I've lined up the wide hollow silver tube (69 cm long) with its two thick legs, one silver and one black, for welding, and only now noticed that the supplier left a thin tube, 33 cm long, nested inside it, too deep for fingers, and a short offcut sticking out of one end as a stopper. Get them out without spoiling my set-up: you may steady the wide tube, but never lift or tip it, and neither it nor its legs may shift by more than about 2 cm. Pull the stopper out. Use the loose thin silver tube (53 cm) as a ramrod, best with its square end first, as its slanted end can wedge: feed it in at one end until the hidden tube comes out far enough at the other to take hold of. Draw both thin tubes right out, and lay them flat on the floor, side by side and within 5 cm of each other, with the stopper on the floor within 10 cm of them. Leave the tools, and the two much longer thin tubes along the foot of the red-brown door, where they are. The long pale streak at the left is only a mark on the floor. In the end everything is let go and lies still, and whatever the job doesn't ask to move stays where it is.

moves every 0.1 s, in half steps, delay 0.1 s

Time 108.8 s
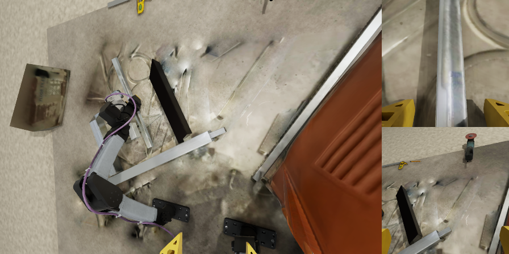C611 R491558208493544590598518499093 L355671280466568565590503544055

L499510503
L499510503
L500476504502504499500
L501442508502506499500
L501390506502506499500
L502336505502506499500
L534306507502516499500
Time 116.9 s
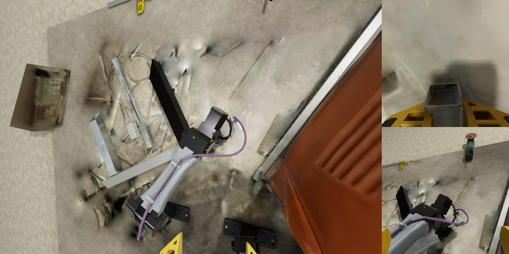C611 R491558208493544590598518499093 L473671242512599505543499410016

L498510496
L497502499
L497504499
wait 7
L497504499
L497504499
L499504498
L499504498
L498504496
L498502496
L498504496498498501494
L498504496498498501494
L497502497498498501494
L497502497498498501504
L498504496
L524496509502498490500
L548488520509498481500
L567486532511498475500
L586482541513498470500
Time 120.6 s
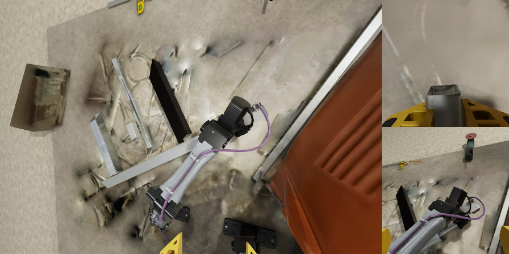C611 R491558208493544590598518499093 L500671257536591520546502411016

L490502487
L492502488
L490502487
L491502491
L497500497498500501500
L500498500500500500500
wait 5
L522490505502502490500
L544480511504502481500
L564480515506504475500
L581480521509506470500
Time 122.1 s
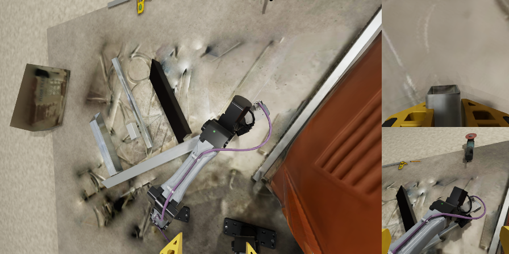C611 R491558208493544590598518499093 L501671258537590521546502411016

L594480524510508467500
L597480522511510465500
L590482515510510467500
L579482511509510470500
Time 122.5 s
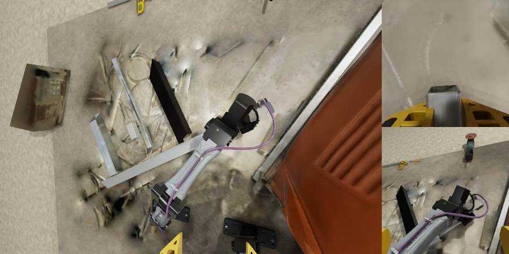C611 R491558208493544590598518499093 L506671261542588523546501411016

L566486506505508476500
L554490504502508479500
L549490502503508481534
L546490499503508481534
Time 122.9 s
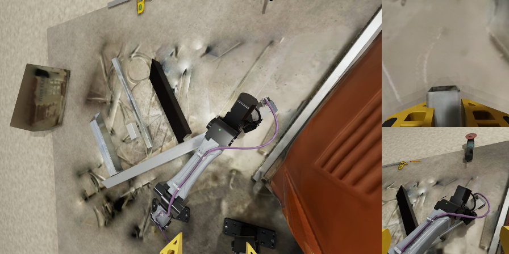C611 R491558208493544590598518499093 L509671262545586524546501411022

L543488498502506484521
L537484499502506486500
L531484501501504487500
L531484501501504487500
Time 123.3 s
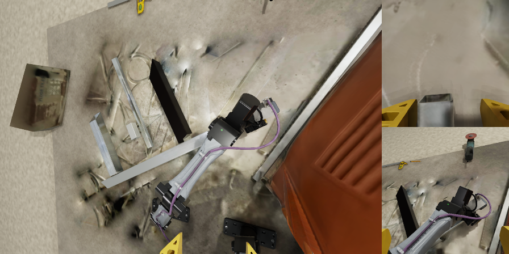C611 R491558208493544590598518499093 L511672261547585524545500411049

L514468496505506487500
L497448493507506486500
L468452477506506489500
L447452465503506492500
L425458459504506494500
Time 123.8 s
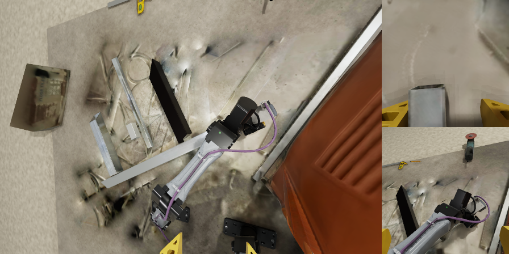C611 R491558208493544590598518499093 L508672258547585523544500410049

L415464466504504494500
L408470465506504493500
L408474465506504493500
L419474466506506493500
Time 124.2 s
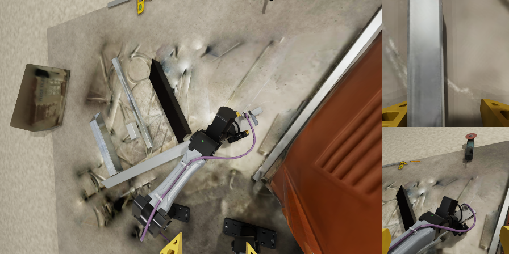C611 R491558208493544590598518499093 L493672250545586522545499411049

L430476470506506493500
L453474479506508493500
L466476482504506494500
L484474489504506494500
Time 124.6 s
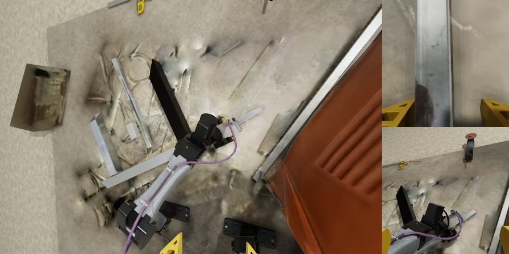C611 R491558208493544590598518499093 L481672245545586523545500411049

L493474494504506494500
L496484495501504497500
L496492495497504499500
L494492496
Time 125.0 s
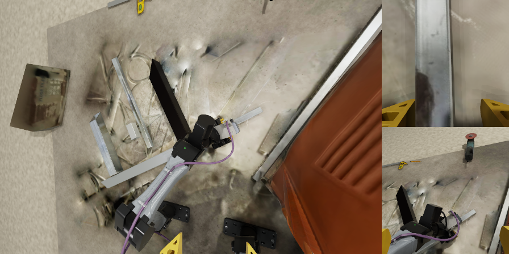C611 R491558208493544590598518499093 L480672244546586523544500410049

L497492497
L497492497
L496492495
L495490498
L497490497
L497490497
L497490497
L497490497
L497490497
L497490497
L497490497
L497490499
L497490499
L500490500
L500490500
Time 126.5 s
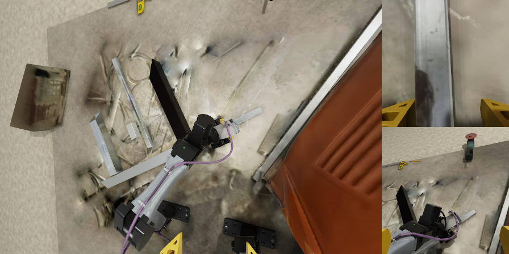C611 R491558208493544590598518499093 L479672244546586522543500409049

L501490502
L501490502
L503490501501498497460
L503490501501498497460
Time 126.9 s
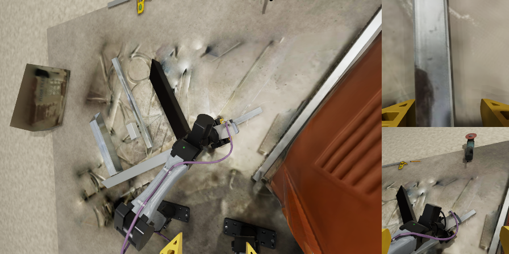C611 R491558208493544590598518499093 L479672244546586522542500409040

L504490500501498497478
L506490499501498497490
L506490499501498497490
L506490499501498497490
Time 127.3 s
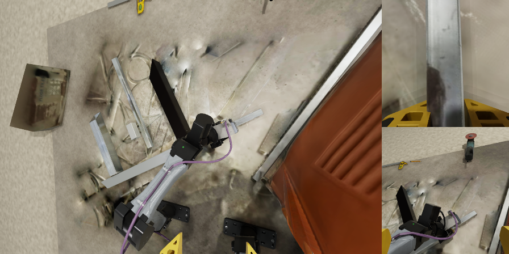C611 R491558208493544590598518499093 L479672244546586522543500409019

L519492513
L533494525503494497490
L550490534505492496490
L563492542507492497490
L583490548506494495490
L600488552508494494490
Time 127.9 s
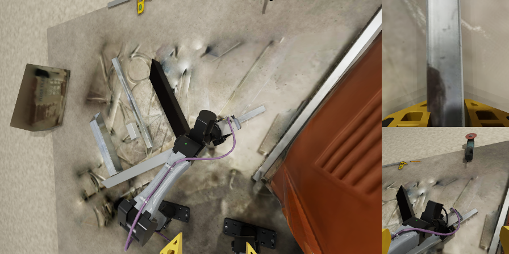C611 R491558208493544590598518499093 L482672248545587522544499410019

L609490552509494491490
L608492550508494492490
L608490550509494490490
L609488552509494490490
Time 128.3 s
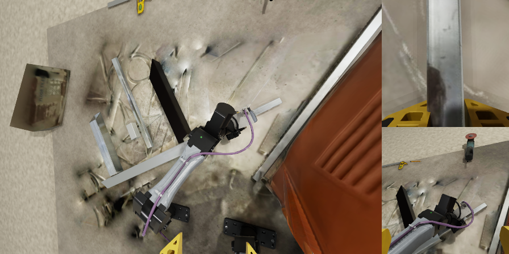C611 R491558208493544590598518499093 L496672255547585523544500410019

L600476547509494490490
L596462545510496487490
L561390530514498483490
L529328516517500479490
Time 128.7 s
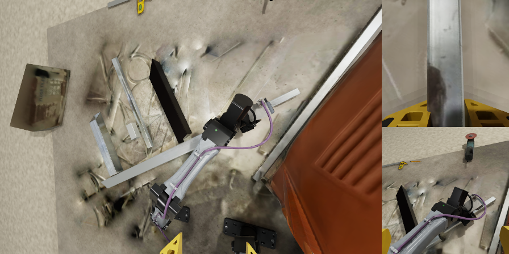C611 R491558208493544590598518499093 L508670262549584525544501410019

L466326517513486485490
L426322526514474487490
L390314553522462481490
L363328572526452480490
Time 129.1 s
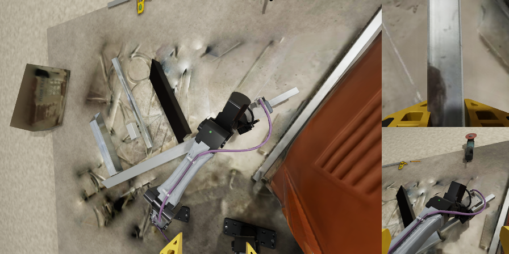C611 R491558208493544590598518499093 L503660261547585524547499412019

L352360575526446484490
L353382574525444487490
L356402566526442489490
L358406563527438488490
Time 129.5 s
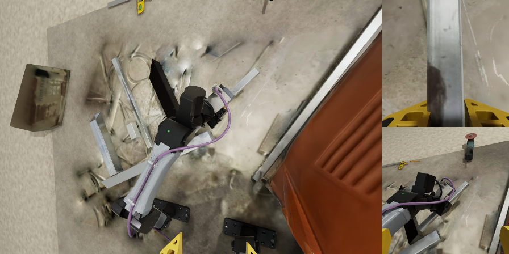C611 R491558208493544590598518499093 L476648269540584536568499427019

L350408560528434490490
L346406562533432490490
L341408562533430492490
L337412557534428493490
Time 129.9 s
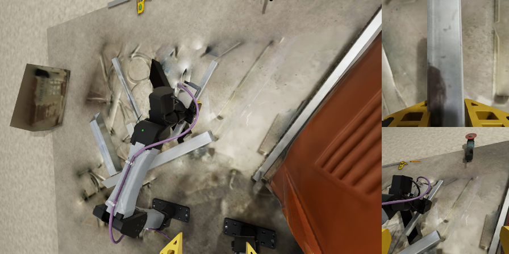C611 R491558208493544590598518499093 L450648273526586545587499451019

L335414556534428493490
L332414551533428496490
L330434545528428499490
L326452542521428502490
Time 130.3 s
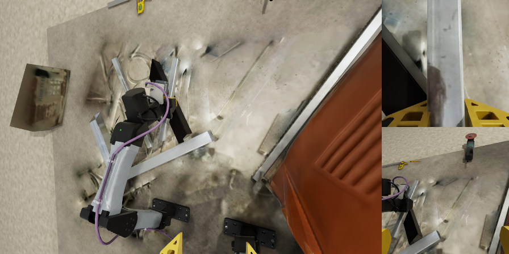C611 R491558208493544590598518499093 L423648276509586550598500482019

L326452536521428502490
L325450534521426504490
L329458539524430505490
L333472542527432506490
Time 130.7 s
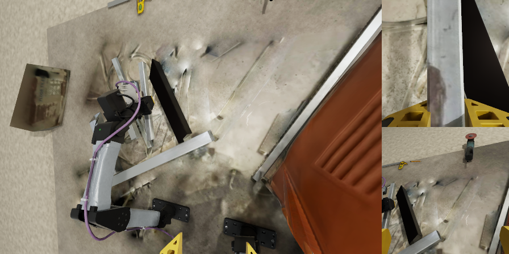C611 R491558208493544590598518499093 L395646276491586551599501516019

L363518532522444505490
L390552527518454507490
L431568531521472508490
L462580532521484508490
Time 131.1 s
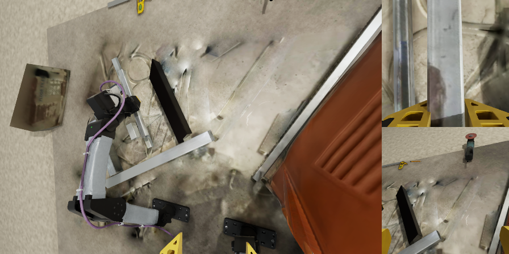C611 R491558208493544590598518499093 L375654275479586547592501540019

L475578533520492506490
L477570537522496505490
L472546536525496506490
L471528533522496505490
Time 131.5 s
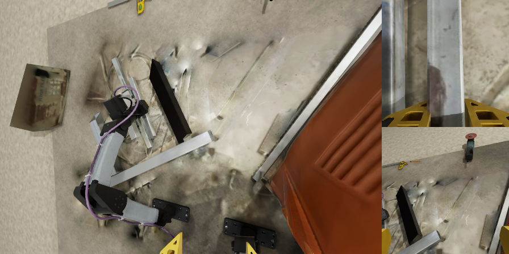C611 R491558208493544590598518499093 L374671273478588543591502542019

L476522524518496505490
L483526516511498504490
L490528511508498503514
L490530507505498502507
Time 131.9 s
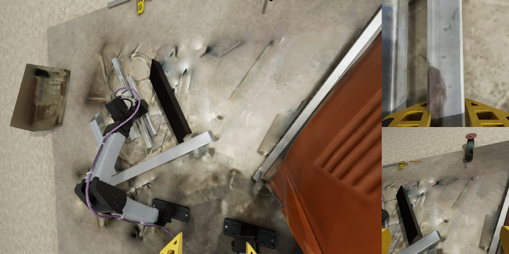C611 R491558208493544590598518499093 L372673274477585547591501542020

L492530506503498503507
L490530502
L493530503
L493530503
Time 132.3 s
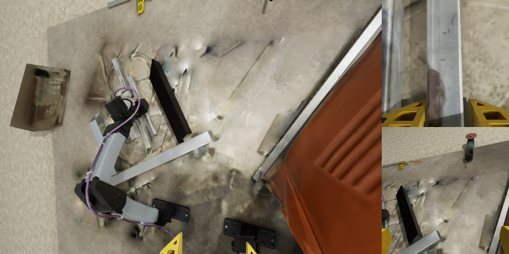C611 R491558208493544590598518499093 L371673275478585549591500542028

L493530503
L493516499
L494500496
L494500496
L494502496
L494502496
L494502496
L494502496
L494502496
L494502496
L496502495
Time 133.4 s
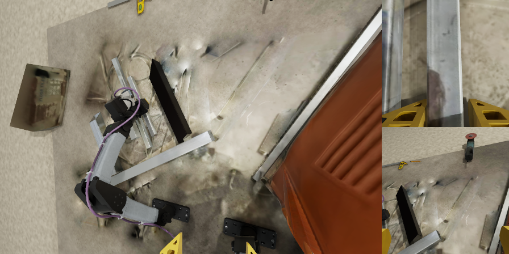C611 R491558208493544590598518499093 L371673275478584549591500542028

L496502495
L496502495
L496502495
L495502494
L496502495
L492472497500496504500
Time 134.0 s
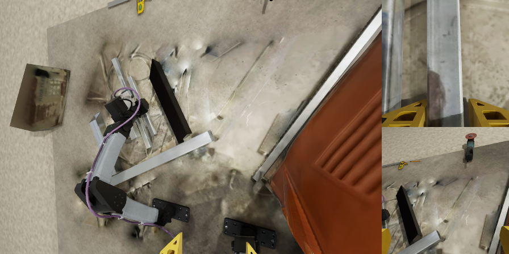C611 R491558208493544590598518499093 L371673275478584550591500542028

L488444499501496506500
L491400495500496504500
L494354492500496504500
L508320474500496500500
L522294466504496498500
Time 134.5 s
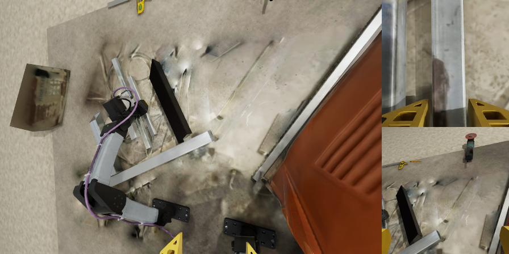C611 R491558208493544590598518499093 L372669272479587544591501542028

L541304440502496495500
L555328423496498491500
L559362417491498489540
L558384424490500487540
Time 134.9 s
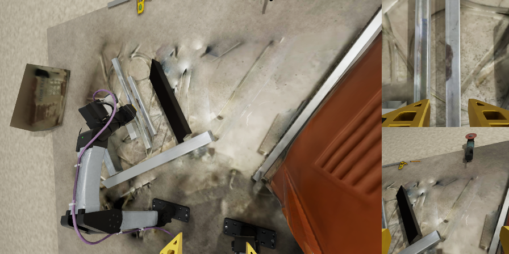C611 R491558208493544590598518499093 L374646263479589541590501543037

L554404445495500489540
L548416461499502492525
L538428481505500496516
L529434496509500496500
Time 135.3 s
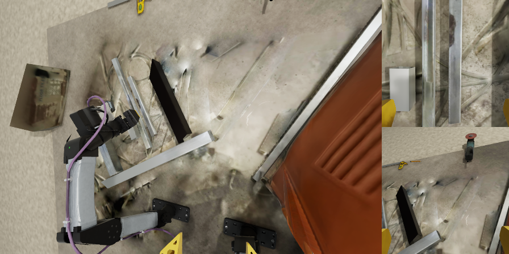C611 R491558208493544590598518499093 L378639253482593531590502544090

L519446503511502500500
L511452506512502501500
L510452509512502503500
L513452510513502501500
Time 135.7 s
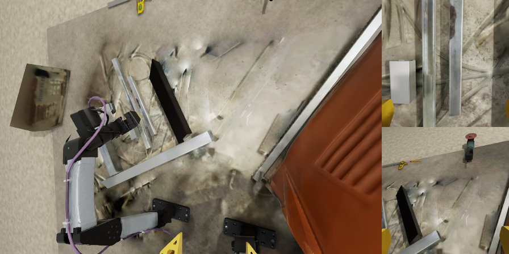C611 R491558208493544590598518499093 L379639251483594529590503544092

L513452510513504501500
L513452510513502501500
L516450511513504501500
L516452511513504501500
L515452509513504501500
L515452509513504501500
L516452511513504501500
L516452511513504501500
L516452511513504501500
L516452511513504501500
L516452511513504501500
L510452509512502501500
L510458509512502501500
L509472509507502501500
L507484506
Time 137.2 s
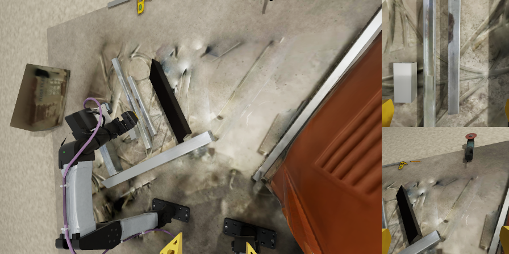C611 R491558208493544590598518499093 L379635252482593533590502544092

L507490506
L507492506
L506490508
L506490508
L506490508
L506492508
L506492508
L505494506
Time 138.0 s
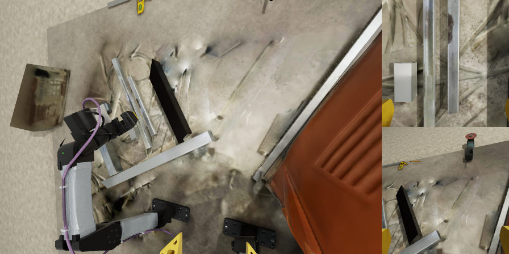C611 R491558208493544590598518499093 L379634252482593533590502544092

L504496505
L504496505
L504496505
L504496505
L504496505
L504496505
L502496504
hold
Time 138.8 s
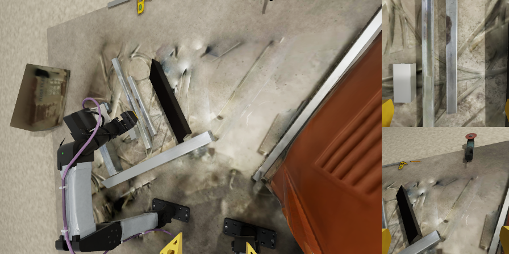C611 R491558208493544590598518499093 L380633252482592534590502543092

hold
hold
hold
hold
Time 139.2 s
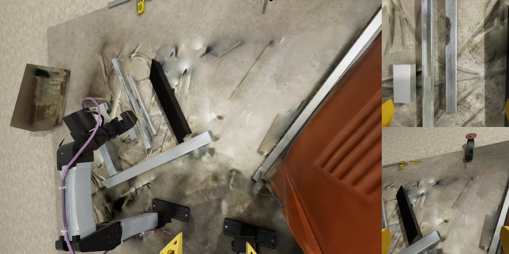C611 R491558208493544590598518499093 L380633252482592534590501543092

hold
hold
hold
hold
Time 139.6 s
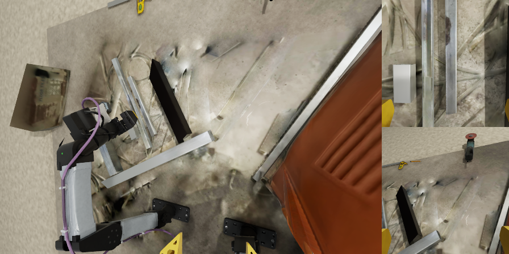C611 R491558208493544590598518499093 L380633252482592534590501543092

hold
hold
hold
hold
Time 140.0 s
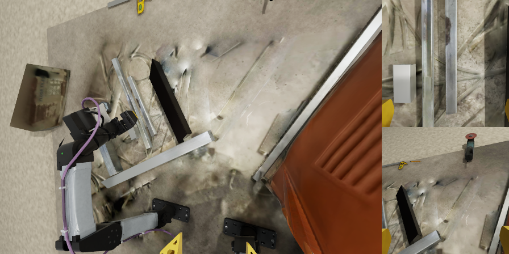C611 R491558208493544590598518499093 L380633252482592534590501543092

done
